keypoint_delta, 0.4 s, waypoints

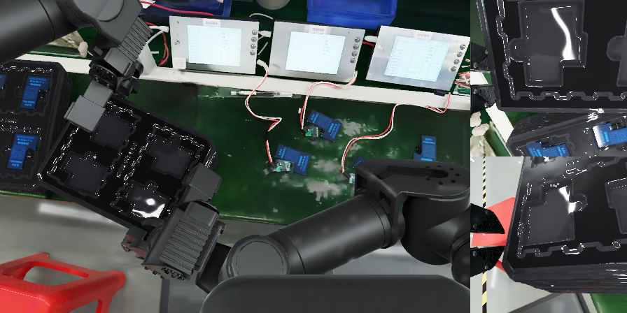R -174 724 1, -50 86 -4, 77 42 -48, 17. L -251 740 317, -35 93 11, -84 -37 40, 16. Camera 844, 0 97 23, 100 0 0

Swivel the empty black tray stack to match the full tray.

R507512516505503501498499504 L497502495498500500498500500
